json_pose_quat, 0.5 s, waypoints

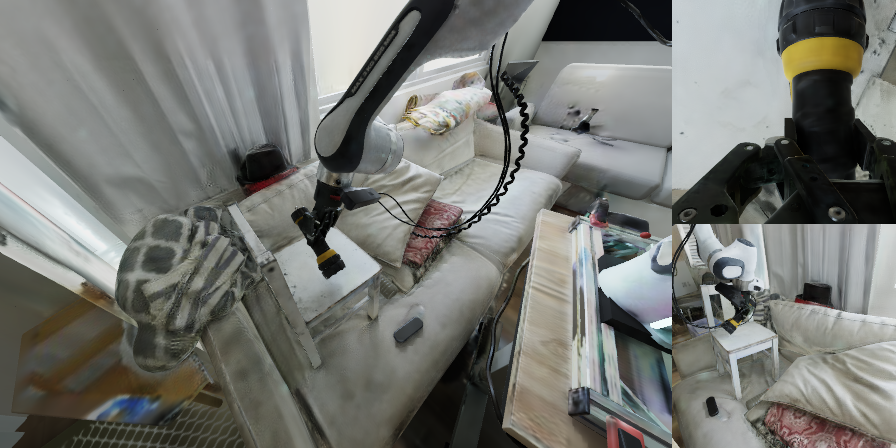R 624 229 395, 7 44 -89, -4 90 44, 43. Camera 320 486 827, 48 -54 -69, -78 -62 -6
{"arm": {"position": [0.624, 0.229, 0.395], "rotation": [0.040, -0.010, 0.973, 0.227], "gripper": 0.043}}

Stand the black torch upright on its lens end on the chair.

{"arm": {"position": [0.628, 0.252, 0.430], "rotation": [0.196, -0.187, 0.934, 0.233], "gripper": 0.004}}
